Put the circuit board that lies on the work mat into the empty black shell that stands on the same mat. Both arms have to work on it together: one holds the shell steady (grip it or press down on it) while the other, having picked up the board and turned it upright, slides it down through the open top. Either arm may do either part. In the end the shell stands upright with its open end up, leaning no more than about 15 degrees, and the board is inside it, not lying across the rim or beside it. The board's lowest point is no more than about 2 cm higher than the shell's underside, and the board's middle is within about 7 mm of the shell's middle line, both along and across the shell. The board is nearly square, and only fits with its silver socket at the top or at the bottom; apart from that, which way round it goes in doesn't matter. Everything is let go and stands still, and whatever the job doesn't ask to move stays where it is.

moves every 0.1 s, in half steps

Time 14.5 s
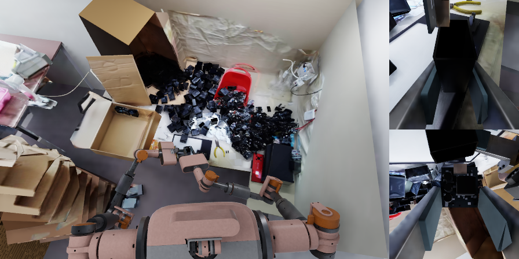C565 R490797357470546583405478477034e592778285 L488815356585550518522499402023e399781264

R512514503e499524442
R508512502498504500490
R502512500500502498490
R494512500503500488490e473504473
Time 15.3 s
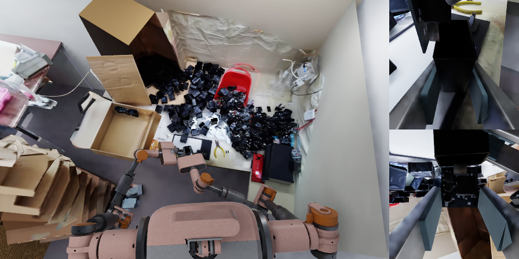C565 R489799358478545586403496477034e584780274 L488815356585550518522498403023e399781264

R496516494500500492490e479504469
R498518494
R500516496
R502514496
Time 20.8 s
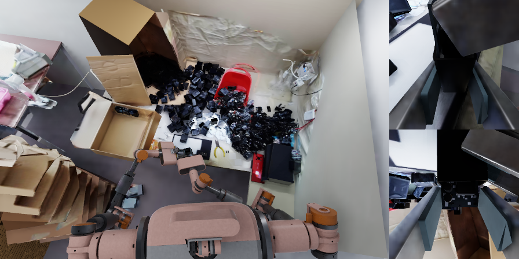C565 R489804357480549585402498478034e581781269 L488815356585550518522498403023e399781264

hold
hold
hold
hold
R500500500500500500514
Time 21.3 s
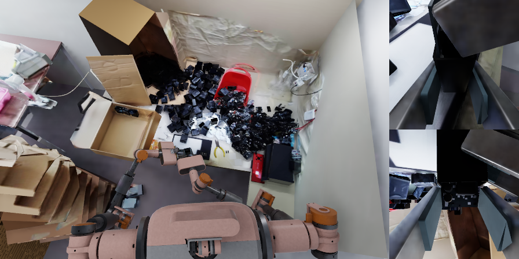C565 R489804357480549585402498478038e581781268 L488815356585550518522498403023e399781264

R500500500500500500513
R500500500500500500505
hold
hold
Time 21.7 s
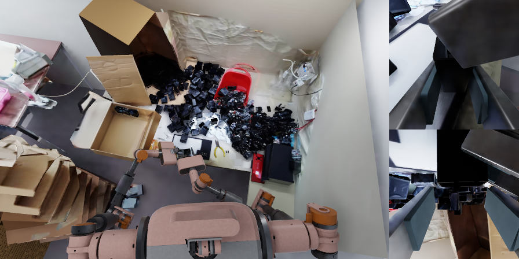C565 R489804357480549585402498478047e581781268 L488815356585550518522498403023e399781264

hold
R503496486
R505494472
R510492456
R511488446
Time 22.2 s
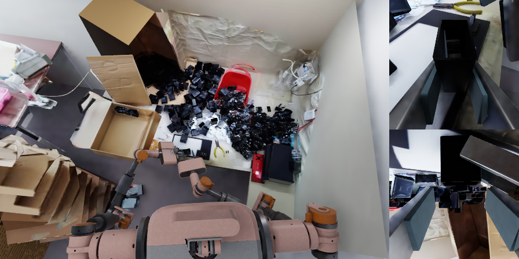C565 R490802351480549585402498478047e582782265 L488815356585550518522498403023e399781264

R510490454
R508494466e502508460
R505498482e497504470
R502500492
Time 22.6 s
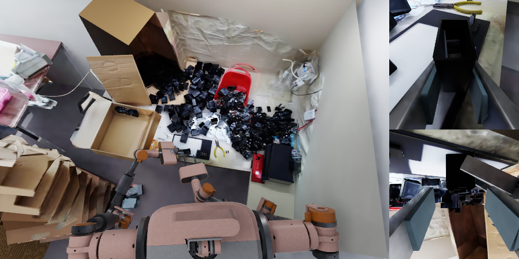C565 R492802345481550584402498478047e583784258 L488815356585550518522498403023e399781264

hold
hold
hold
hold
L500500500500500500514
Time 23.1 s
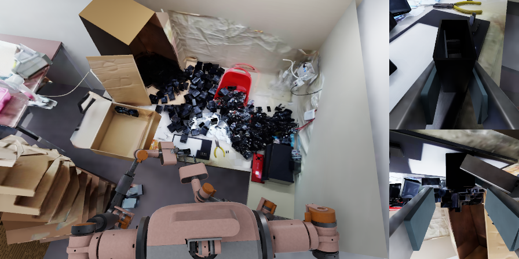C565 R492802345480550584402498478047e583784258 L488815356585550518522498403027e399781264

L500500500500500500512
hold
hold
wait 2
L490492498
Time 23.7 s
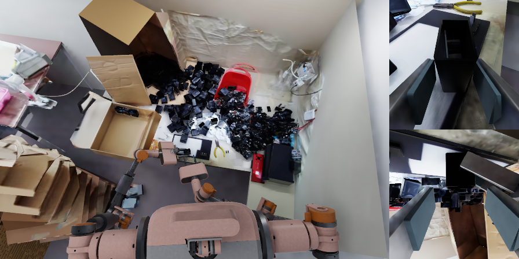C565 R492802345480550584402498478047e583784258 L488815356585550518522498402035e399781264

L480484495
L470474495
L462468494
L468472494
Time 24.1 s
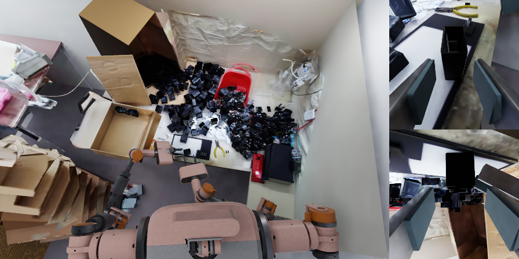C565 R492802345480550584402498478047e583784258 L482810355584550518522499402035e395781263

L476480495
L488490497
L494496500
hold
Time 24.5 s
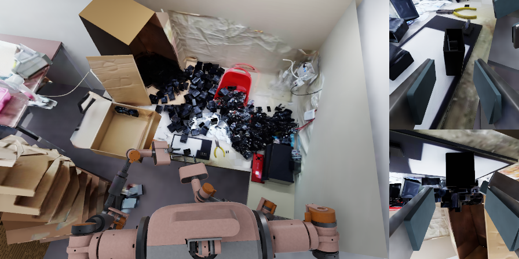C565 R492802345480550584402498478047e583784258 L480808354584550518522499402035e393781262

hold
hold
hold
hold
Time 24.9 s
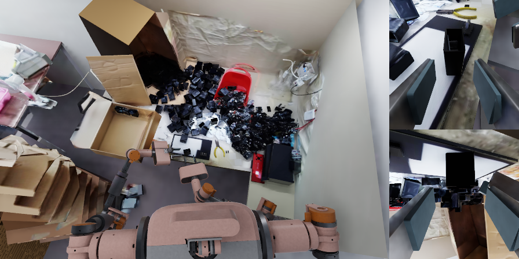C565 R492802345480550584402498478047e583784258 L479808354584550518522499402035e393781262

hold
hold
hold
hold
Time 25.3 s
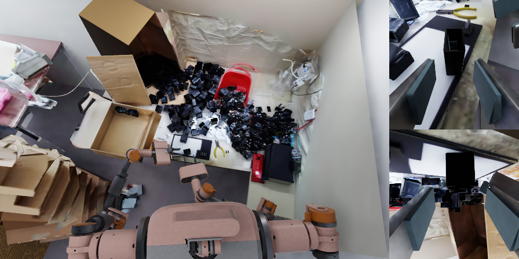C565 R492802345480550584402498478047e583784258 L479808354584550518522499402035e393781262

hold
hold
hold
hold
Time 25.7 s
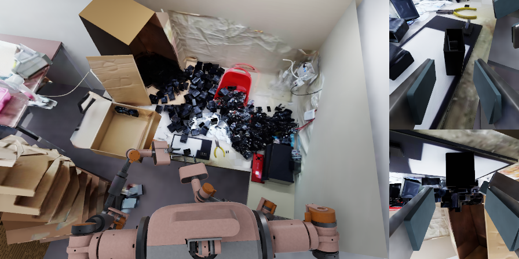C565 R492802345480550584402498478047e583784258 L479808354584550518522499402035e393781262

done
